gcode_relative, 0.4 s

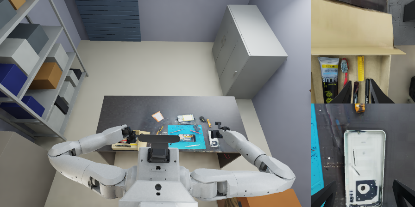R 453 -510 76, 27 0 -96, 0 -100 0, 74. L 383 195 99, 0 -19 -98, -100 1 0, 24. Camera -118 12 1424, 55 1 -83, 1 -100 0

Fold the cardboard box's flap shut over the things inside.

T1 G91 G1 X-14.6 Y54.6 Z0.2 A0.3 B-4.8 C6.6 S8.1
T2 G91 G1 X19.7 Y34.4 Z7.7 A-2.9 B0.2 C2.4 S30.1
